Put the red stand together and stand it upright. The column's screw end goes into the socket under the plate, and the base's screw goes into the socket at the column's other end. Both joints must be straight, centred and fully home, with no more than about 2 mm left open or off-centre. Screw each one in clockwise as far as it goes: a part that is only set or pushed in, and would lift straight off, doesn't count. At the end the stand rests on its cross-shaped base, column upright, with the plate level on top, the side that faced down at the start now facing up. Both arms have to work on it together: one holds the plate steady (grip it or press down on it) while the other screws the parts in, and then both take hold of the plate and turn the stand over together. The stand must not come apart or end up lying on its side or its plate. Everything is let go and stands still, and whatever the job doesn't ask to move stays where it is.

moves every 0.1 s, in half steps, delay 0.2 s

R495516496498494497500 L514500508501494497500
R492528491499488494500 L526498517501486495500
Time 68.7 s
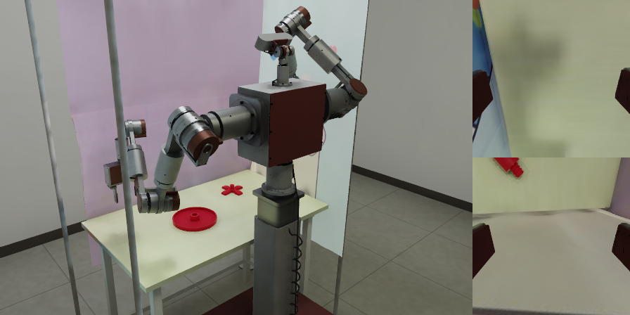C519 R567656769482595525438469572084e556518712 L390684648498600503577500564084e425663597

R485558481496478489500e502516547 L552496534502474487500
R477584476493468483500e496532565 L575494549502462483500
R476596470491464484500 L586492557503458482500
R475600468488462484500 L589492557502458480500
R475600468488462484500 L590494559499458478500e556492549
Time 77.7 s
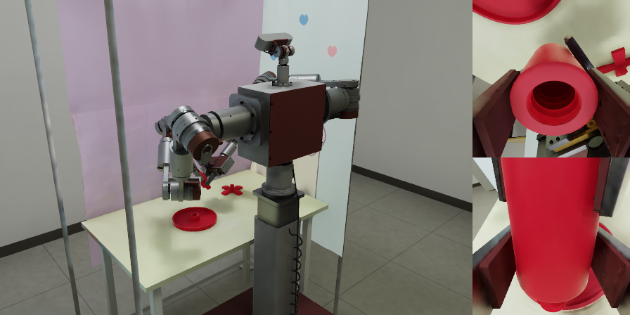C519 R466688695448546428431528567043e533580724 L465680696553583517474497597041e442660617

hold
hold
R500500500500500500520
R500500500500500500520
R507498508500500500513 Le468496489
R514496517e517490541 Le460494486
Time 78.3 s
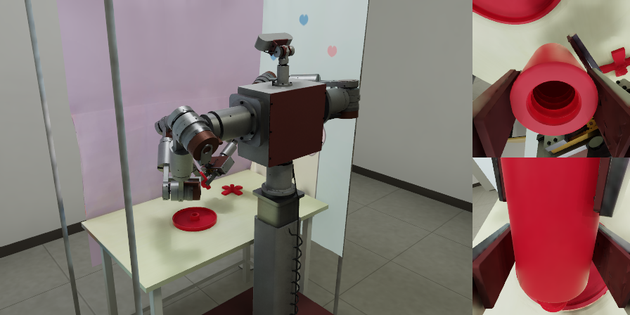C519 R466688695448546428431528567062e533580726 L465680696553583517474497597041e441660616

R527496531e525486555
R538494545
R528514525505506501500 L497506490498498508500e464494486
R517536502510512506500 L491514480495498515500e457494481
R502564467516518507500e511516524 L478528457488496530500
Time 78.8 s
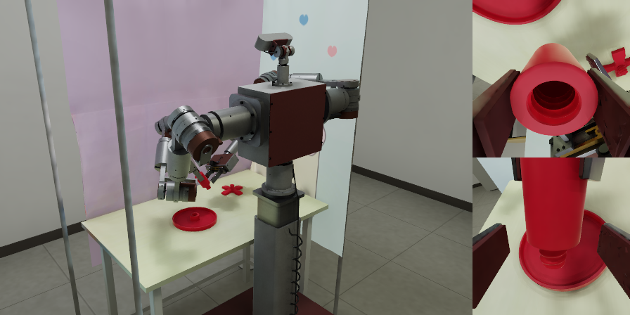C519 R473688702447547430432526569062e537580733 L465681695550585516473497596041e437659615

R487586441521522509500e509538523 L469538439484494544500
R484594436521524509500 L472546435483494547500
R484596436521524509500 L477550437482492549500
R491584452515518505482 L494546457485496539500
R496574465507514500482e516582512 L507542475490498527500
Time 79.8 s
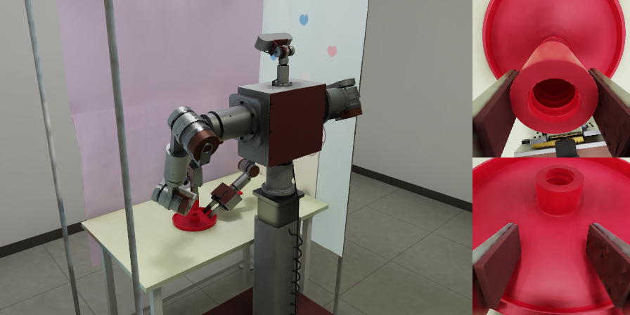C519 R471723684427555458450500587046e541603738 L459697678501600500466500594041e436662611

Re512510516 L502506496
L501506497
L501504497
hold
hold
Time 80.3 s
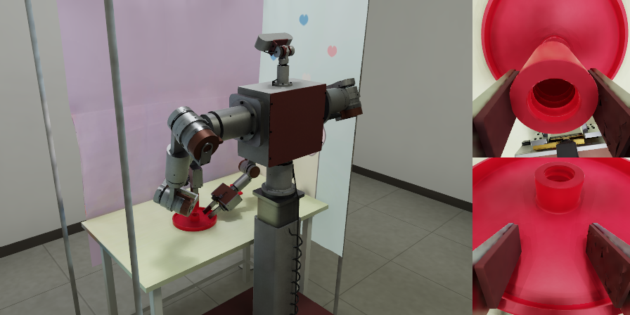C519 R471723685427554458450500587045e542604740 L459698678501600500466500594041e437663611

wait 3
R499502503
R500504504
R500504504
R499506505e515514519
R500504504e515514519
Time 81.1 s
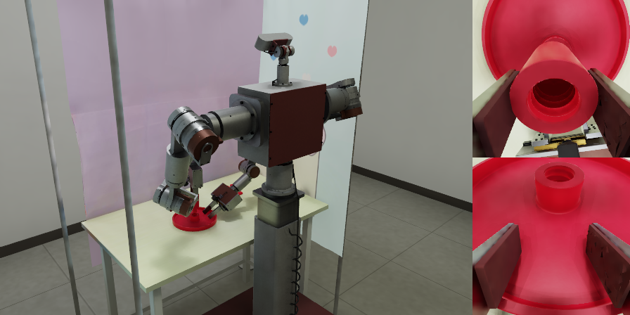C519 R470723685427554458450500586045e543605740 L459698678501600500466500594041e437663611

R502502503
hold
hold
R501504502
R501504502
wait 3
R503502501
hold
R503504501
R501504502
L499502503500500500509
R503502501 L498504504
L496510505
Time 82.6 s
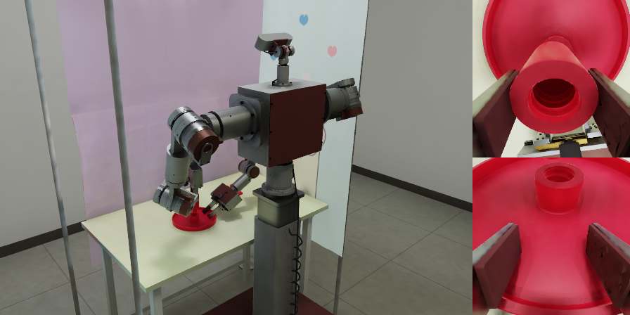C519 R470723685427553457450500586045e544606742 L459698678501600500466500594041e437663610

R503504501 L494514506
R501504502 L498520504
L500526500e514514488
L500528500500502500500e517516486
L500528500500504500500
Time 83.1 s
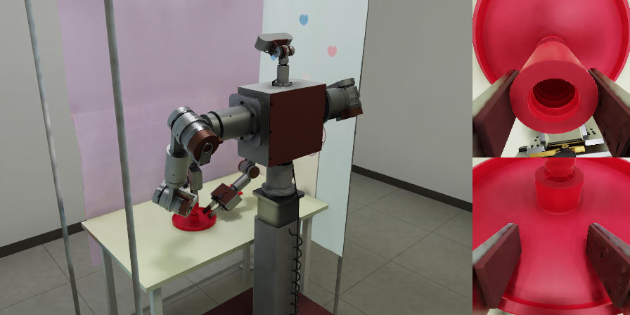C519 R470723685427553457450500586045e544606742 L458702678501600500466500594041e436663609

L499522498500528500500
L501516497500552500500
L499508498500576500500e477492497
R503502501 L499504498500596500500e478490499
L499506498500598500500
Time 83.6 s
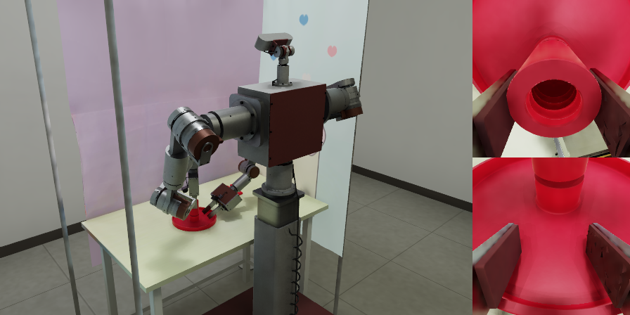C519 R470723685427553457450500586045e544606742 L458707678501600500507500600041e433663607

R503504501 L496504498500600500500
R501502502 L495504499500600500500e481490499
R501502502 L496504500500600500500e497500499
R503504501 L501504497500598500500
L497502499501600502500
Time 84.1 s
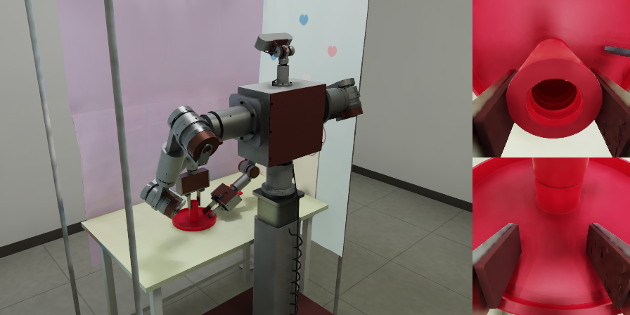C519 R470723685427553457450500586045e544606742 L458709678501600500588499548041e425658608

L496504500500600500500e485490502
L496504500500600500500e499500498
L502504499500600500500
L497502499500602500509
L496500500500600500500e489490502
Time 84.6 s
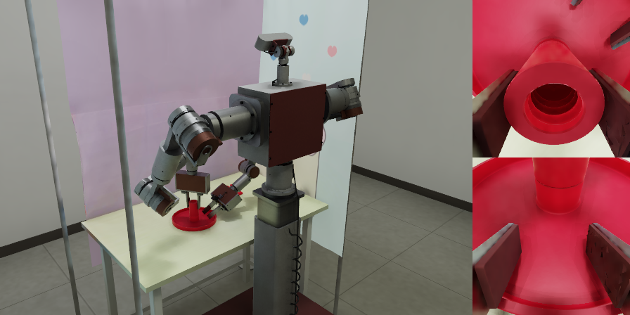C519 R470723685427553457450500586045e544606742 L457709678500600500587500451043e420654609

L498498501500600500500e504504500
L503500501500596500500
L499500503500590500500
L498500501500564500500e511510498
L500500500500538500500e518518494
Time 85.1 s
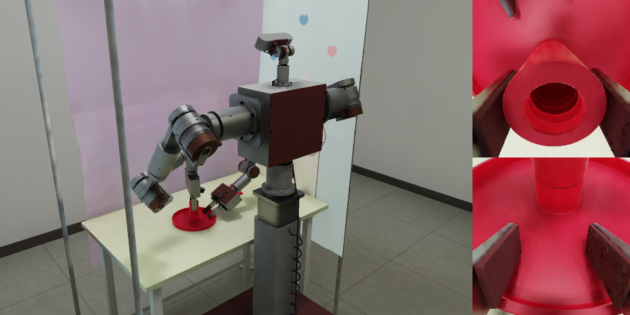C519 R470723685427553457450500586045e544606742 L457709678500600500508500400043e417651610

L502502499500518500500
hold
hold
hold
hold
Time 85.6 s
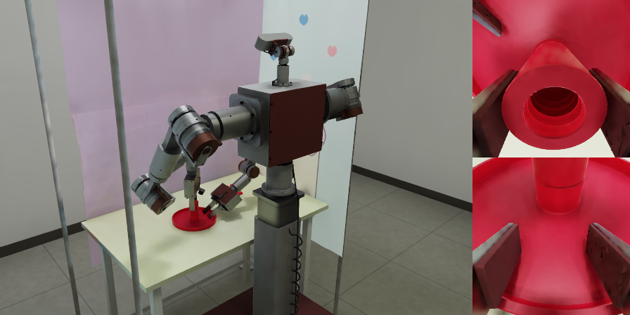C519 R470723685427553457450500586045e544605742 L457710678500600501491501400043e418653609

hold
R498488504500502500505 L500500500500500500540
R494474506500502500505 L500498500500500500540
R480450521501508495522 L500486500500500500521e530524496
R466428538504512491520 L497472499e540530498
R458428552506516490505e502418520 L484456493499480498500
R453434559507520489500e504422514 L467440487500464500500
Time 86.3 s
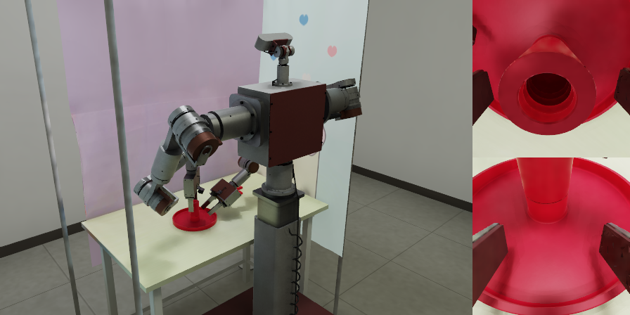C519 R467714690427558463454500589070e544597744 L456707677500600500491500400083e421655608

R464452546504516491500 L450444481500452500500e519518489
R478468529501510495500 L438452476500440500500e525526483
R491486512501506497500 L456468479500454500500
R497496502 L471480489500474500500
Re508506509 L485490495500488500500
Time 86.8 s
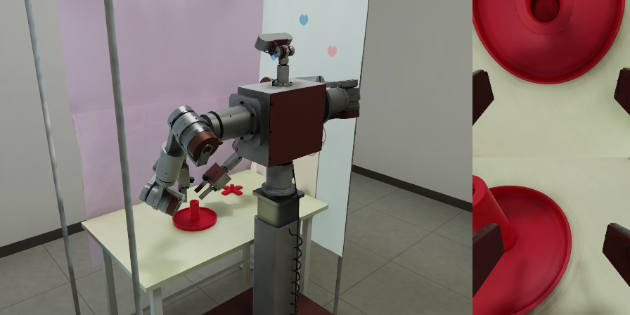C519 R459703701427564474466500594070e544582746 L444693673500600500534500406083e425659606

Re509506511 L497498499
hold
hold
hold
hold
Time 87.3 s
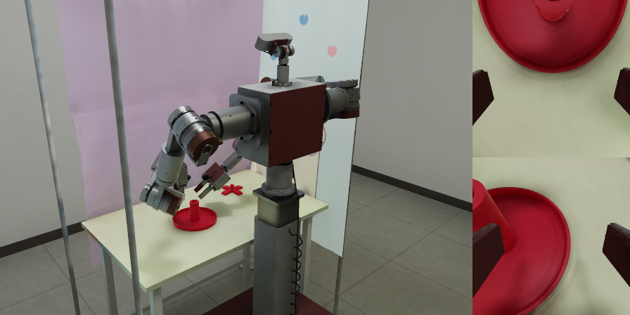C519 R460703700428564474466500594070e544583746 L442692672500600500539500408083e425659606

R502500499e500500500
R505500493496504500500e497500495
R510500485490512499500e494500490
R517502481485516497500e490498487
R522502483482522497500e488498484
R527504487481526495500e486498480
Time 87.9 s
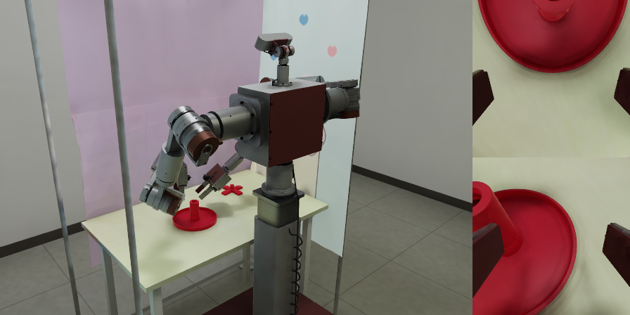C519 R462704698426563475474507596070e543583745 L442692672500600500539500408083e425659606

R531510498483532494500e484498477
R538514513485536495500e484498472
R547516529487540494500e484498472
R554516545492542493500e484496472
R561516562499544494500e485496470
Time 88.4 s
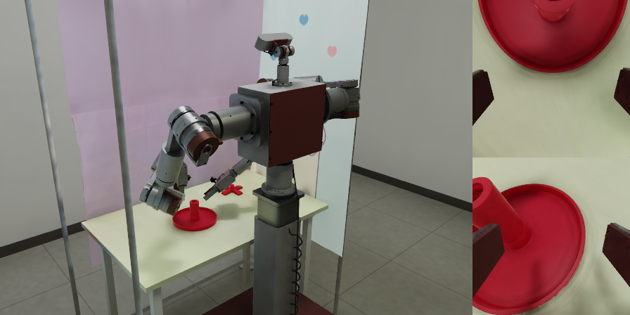C519 R472706700424564489506524597070e539582738 L442692672500600500539500408083e425659606

R570514577503544494500e485498470
R576510588509544495500e486498471
R581502596516542495500e486500471
R584492597517540497500e488498472
R581482596520536498500e490496475
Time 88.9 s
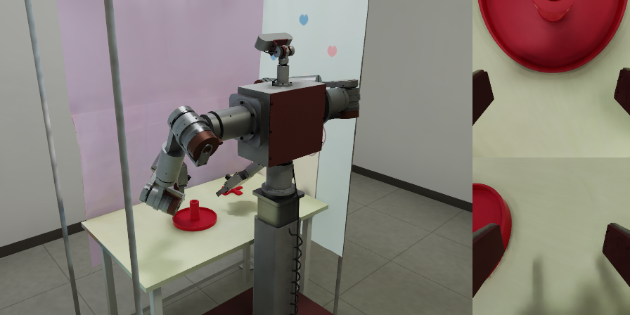C519 R491709721430567524547518586070e535582731 L442692672500600500539500408083e425659606

R577476589521530497500e491496477
R570472577520524498500e493496481
R557470562518518499500e494498485
R540476546515512498500e496500489
R522486526509508499500e498500492
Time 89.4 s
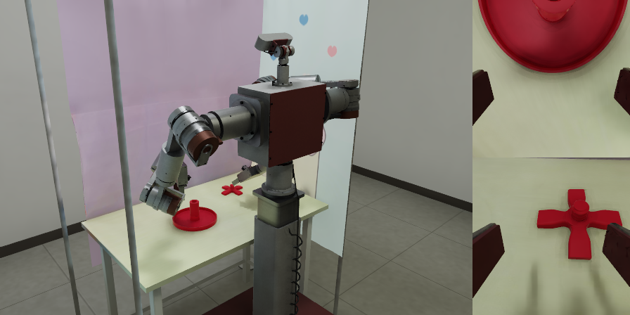C519 R511703744441561553569503573070e533581726 L442692672500600500539500408083e425659606

R508494509e499500498
hold
hold
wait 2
R498520504500500500480
R493538508500500500480
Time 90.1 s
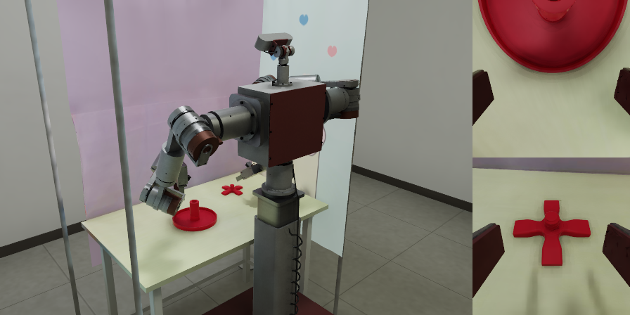C519 R514701747443559558571500570070e533584726 L442692672500600500539500408083e425659606

R486570512500500500493e524568549
R480596518e535594561
R489586518
R494566510
R496540505e528542537
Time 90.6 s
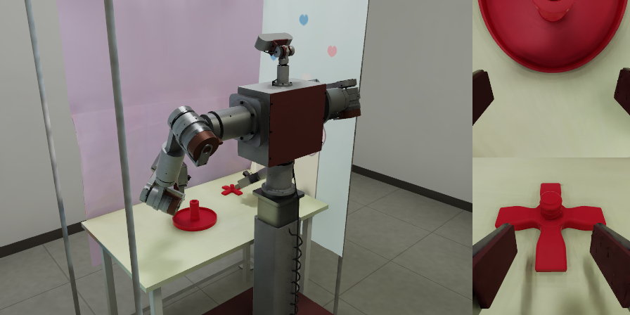C519 R510719751443558558572500570051e537597733 L442692672500600500539500408083e425659606

R500520500e533528548
R505508504500502500460
R503502501500500500460
R500500500500500500469
R500500500499500498471
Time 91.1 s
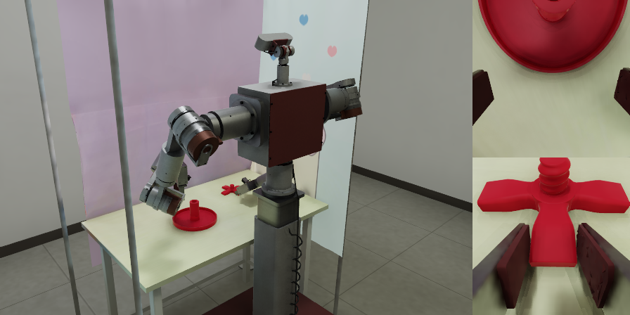C519 R509724752443558558571500570030e541605738 L442692672500600500539500408083e425659606

R500500500500500500471
R500500500500500500471
R500490496
R497478495
R493458488e510474525
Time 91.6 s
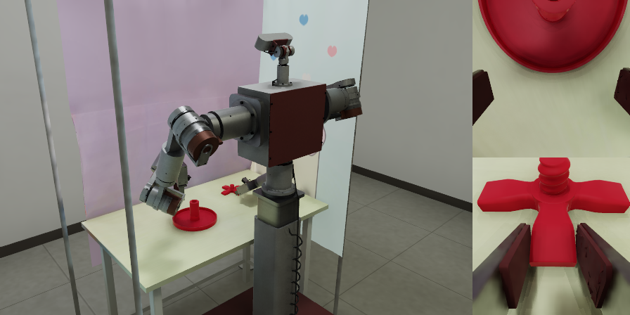C519 R509724751443559558571500570030e542603739 L442692672500600500539500408083e425659606

R492440482e512462532
R494452490
R496468493
R498486497
Re510504513
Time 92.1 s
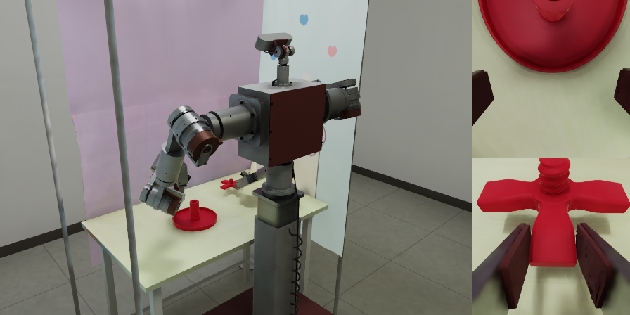C519 R508713748443559558571500570030e542597742 L442692672500600500539500408083e425659606

Re511506515
hold
hold
hold
R496494493505488497490 L504494502500494496500
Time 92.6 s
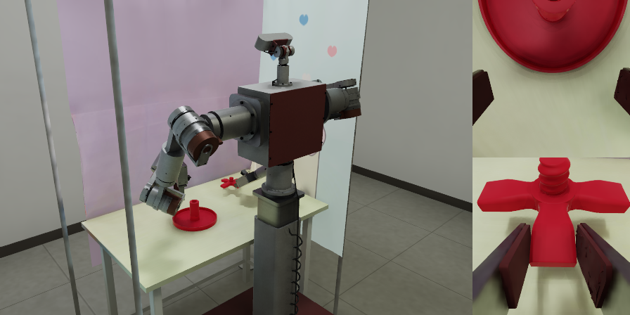C519 R508712748444559558571499570030e543596743 L442692672500600500539500408083e426659607

R491488484510478494490 L506488506499486491500
R483476471525456490490 L511478512494474482500
R476468458536436486490e491484489 L515468519491464477500
R473464453541430488490e495488491 L520464523489460474500
R474464455545430490490 L521462525487460473500
R473462453551430496490 L521460525485460474500e504472539
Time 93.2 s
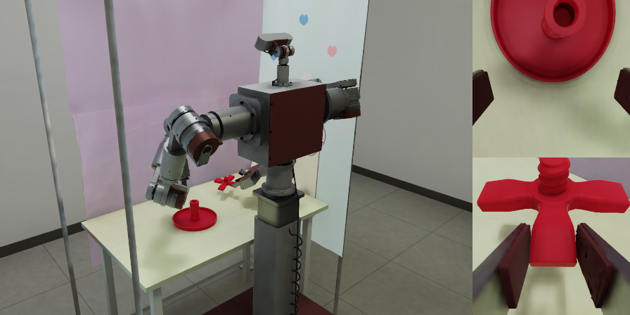C519 R503706740426552542531471591030e540593738 L445686676518598496562486423083e430657613

R470460448554430501490e486496471 L520460523483460475500e493470532
R472464447556434505490e493504483 L517462522479462475500
R475464452556438509490 L520462523478462474500
R474462451559442514490 L521460525476462475500e490468527
R473462449562444520490e489512474 L520460523474464476500e475464521
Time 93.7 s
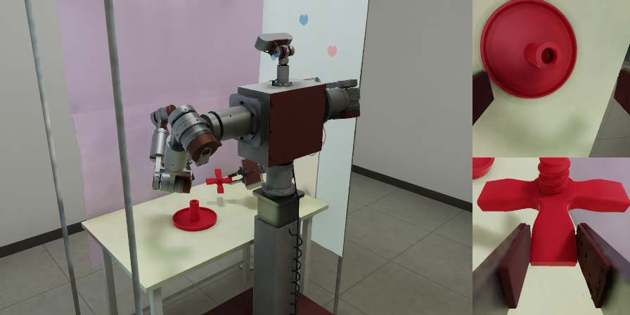C519 R495695727408537511478426564030e535592730 L450676682544589491579457458083e433650623

R474464448562446524490e498516489 L517460522474466478500
R475462452561450529490 L518460524471466478500
R475462450561452534490 L520462523469470479500e483464519
R476464447561454538490e501516497 L519466521470472480500e472466512
R475464450560460544490e504516507 L518482511480482486500
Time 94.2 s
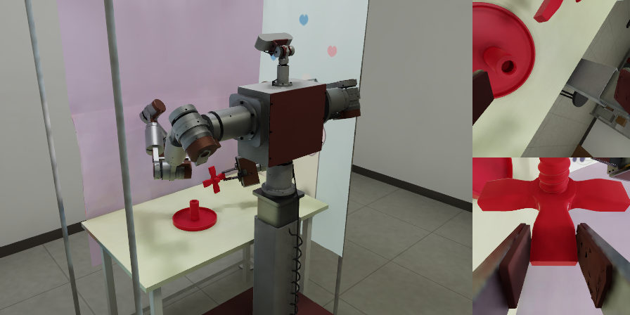C519 R488684713404516478485401496030e533596721 L456665688566573486574433501083e432643629

R477462453558464548490 L521496504488490491500
R478464455555468551490 L521510500494496497500
R477466453552472551490e505516504 L521518497e486510483
R484478465535482537490e505506513 L515514498e475506480
R492486482518490524490 L505510497
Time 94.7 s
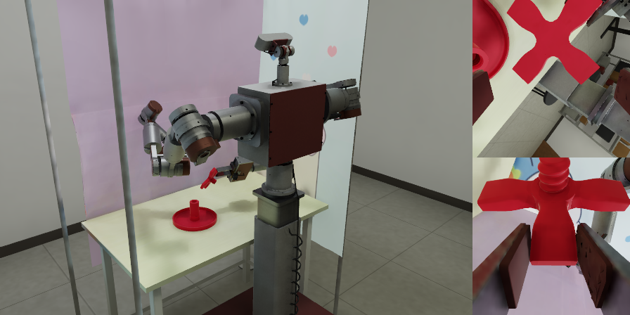C519 R481674699414494449538425445030e533601720 L462665690573567485569429515083e430641630

R498494492509496511490 L503504498
hold
hold
hold
L511510496500498500492
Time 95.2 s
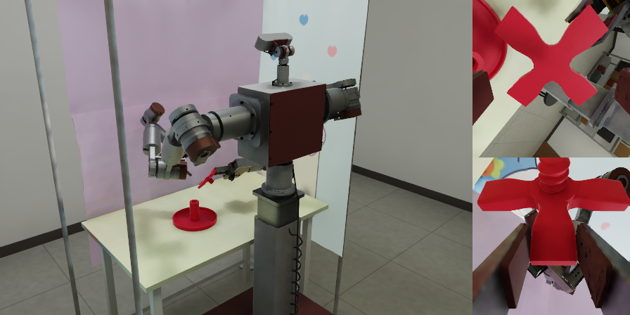C519 R480672697417489445548435441030e533602721 L463666689573567484569429515083e428643627

L521520492500498500492
L537536488
L551546484502500499500e506540466
L545542486e497532467
L531534489
L520520495
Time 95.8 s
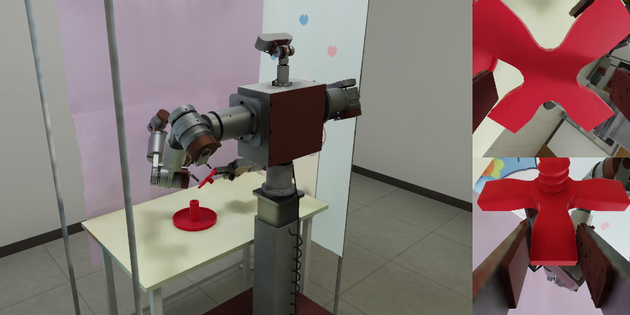C519 R480672697417489445548435441030e533602721 L472675686573567486568429515076e431649623

L512512497
L506506499500498500460e486500492
L502502499500500500460e484498493
L499500498500500500460
L500498500501500502460
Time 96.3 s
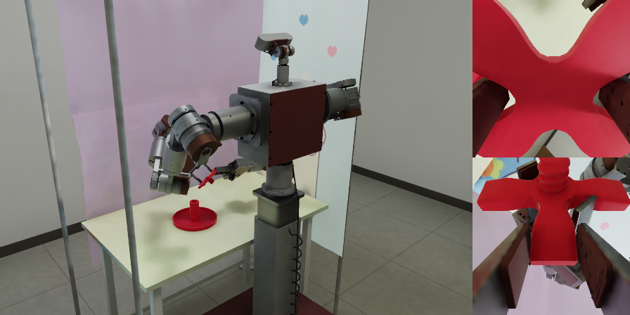C519 R480672697417489445548435441030e533602721 L476678686573567486568428516061e431652620

L500500500500500500460
hold
hold
hold
hold
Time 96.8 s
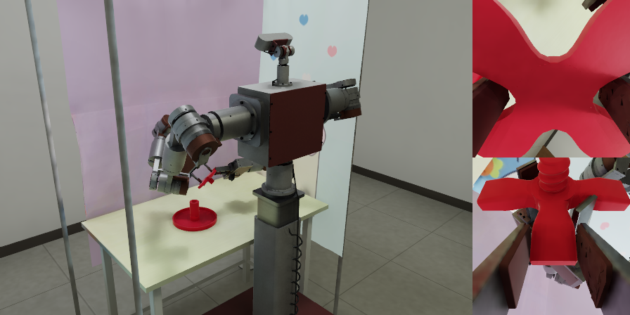C519 R480672697417489445548435441030e533602721 L476678686573567486568429516061e430652620

R500500500500498500517 L500500500500500500506
R501500502500500500517
R505496509500500500510e509490532
R509492516e515484547 Le481492495
R515494530493502492500 Le475490493
R519498537488502486500
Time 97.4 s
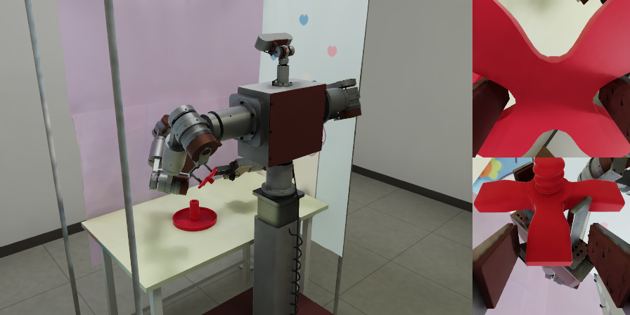C519 R481672698418489444548435442047e535600725 L476678685573567486568428515061e430651620

R511524524468504465500
R504548507452508445500e520482546
R499562498442514436500e522484550 L495504499498496508500
R496568498433520432500 L490506494497494515500e475492489
R496570493432526435500 L480514489495488528500e470494485
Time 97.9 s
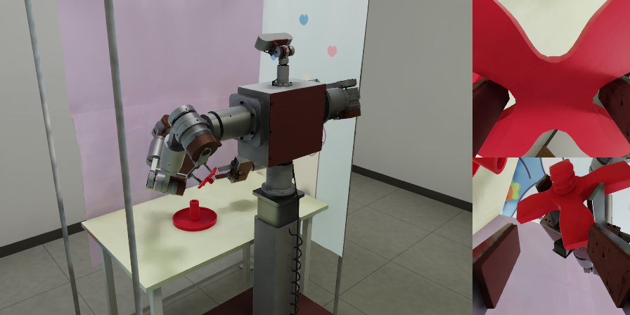C519 R484681702413504451512405470047e538597734 L475678685572568486570430517061e427651619

R494570490432528438500 L467520487491480540500
R493570492431534441500e520506535 L465522483492478546500
R495572491432538442500e524508537 L465524483493476548500
R484568479430536443500 L464524482497474546500
R470562464430532443500 L464524482499474547500
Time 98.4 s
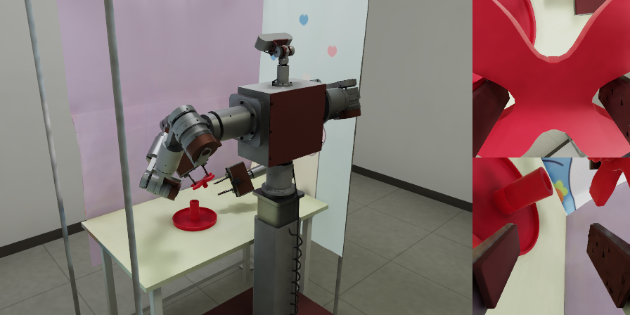C519 R482701699411530465456420542047e541597740 L468683682544589492585461537061e423650616

R455556450432526442500 L468528484501478546500
R444554440432522442500e496508498 L470530485504482544500
R457552453450516457500e504528502 L479528487506490534500e530528492
R474552471470512471500 L486524492504496523500e539532491
R493542488487506485500 L497520495502498511500
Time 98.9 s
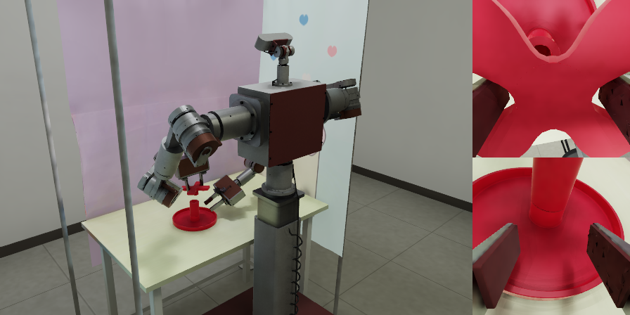C519 R470716687424552460448491585047e542599741 L458690678506600499584496554061e424653614

R504530500 L501514497
R506518503e518528520 L502510499e521516497
R506510503e521520525 L502508499e529518497
R506508506 L503504498
R502504503
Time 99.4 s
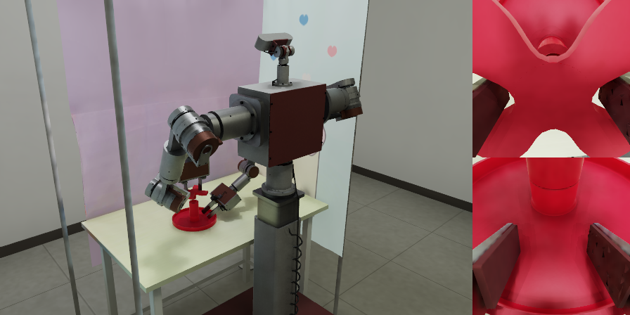C519 R469723685426553458451500587047e543605741 L458693678501600500584499555061e430658613

R502504503
R504504502
R504502502
R502504503
R502504503
R503504501
R501504502
R502502503
R504504502
R503504501
R501504502
R502504503 L501502502500500500509
R502502503 L501504502
R504504502 L499510503
R504504502 L499516503e520514495
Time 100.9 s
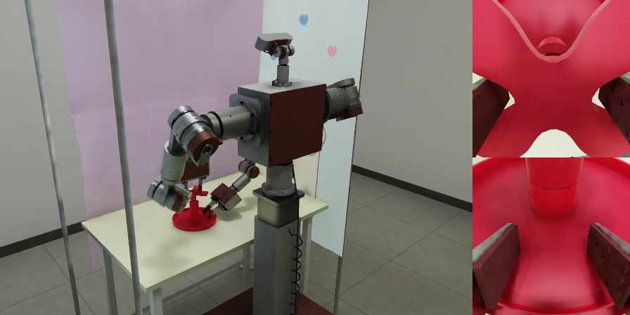C519 R469723686426553458451500587047e544606742 L458694678501600500584499555061e432659612

R501504502 L499522503e526518492
R501504502 L503526501
R502504503 L500526500500502500500
R502504503 L500526500
R504504502 L500518500500516500500e508508493
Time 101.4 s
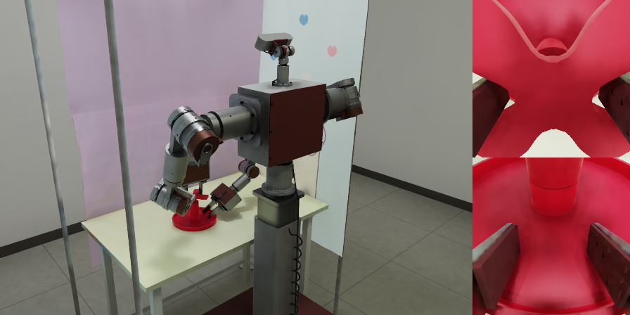C519 R469723686426553458451500587047e544606742 L458699678501600500584499554061e434661610

R504504502 L500512500500530500500e505506497
R501502502 L500510500500542500500
L500506500500554500500
R502504503 L497502499500562500500
R504504502 L498500501500570500500e494496501
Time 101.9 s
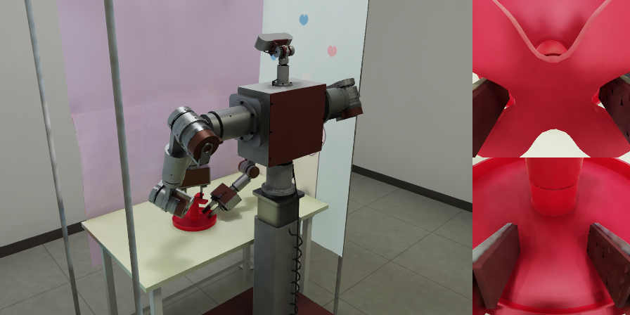C519 R469723686426553458451500587047e544606742 L458703678501600501597499523061e432661609

R503504501 L498500501501576502500e504500502
R502504503 L502502499500578500500
R502504503 L500500500500572500500
L498498501500564500500e499498503
R503502501 L498500501500554500500e518512499
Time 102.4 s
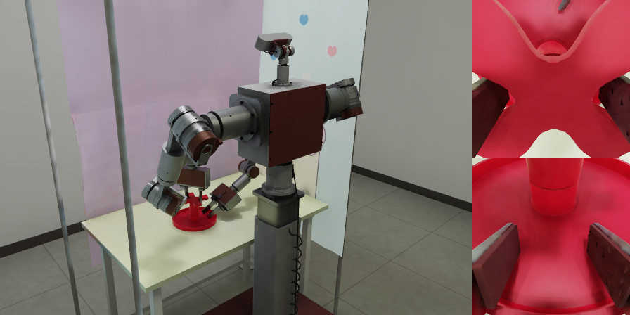C519 R469723686426553458451500587047e544606742 L458703678501600501587500451061e427658610

R503504501 L502502499500544500500
R502504503 L500500500500542500500
R502502503 L500500500500542500500e512508500
R502504503 L500500500500530500500e531520498
R501504502 L503502498500518500500
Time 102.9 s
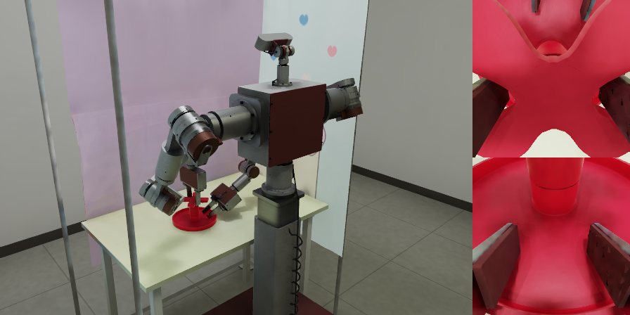C519 R470723685426553458451500587047e544606742 L457703678501600501555500417061e426657610

R503504501 L502502499500512500500
R504504502 Le512506500
R502504503 Le512506500
R501504502
R502504503
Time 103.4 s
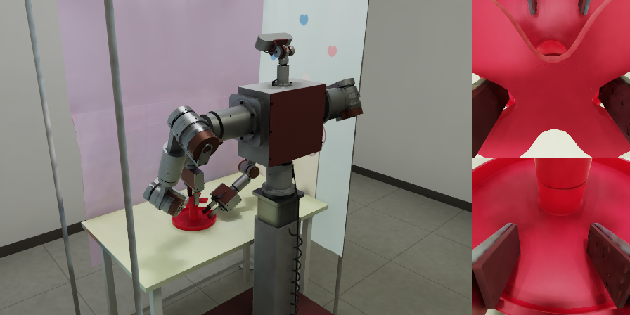C519 R470723685427553458450500587047e544606742 L457703678501600501551501414061e429659609

R504504502
R503502501
R502504503
R502504503
R502504503
R502504503
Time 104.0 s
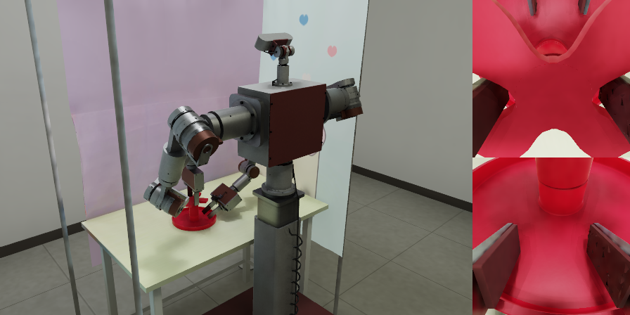C519 R470723685427553458450500587047e544605743 L457703678501600501550501413061e429660609

R502504503
R502504503
R499490503
R499478503
R494456506
R489436504e503448521
R489448504e508462521
R494468506
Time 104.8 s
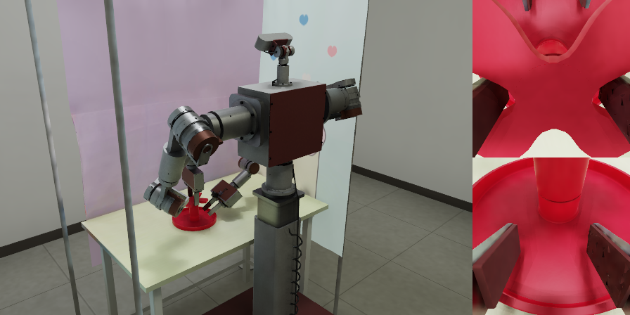C519 R470715685427555458450500586047e544600744 L457703678501600501548500412061e429660609

R498484504
R499496503
hold
hold
R500500500497502499500e500504500
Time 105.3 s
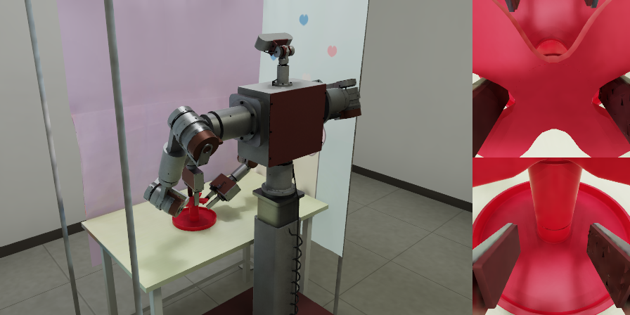C519 R469711686427554458450499587047e544595746 L457703678501600501548500412061e429660609

R503504498490508499500e497508495
R509508495480514498500e492514486
R514510496474522494500e488518479
R517510497469528495500e487520473
R517510506466532497500e484526468
R519508517462534499500e483528463
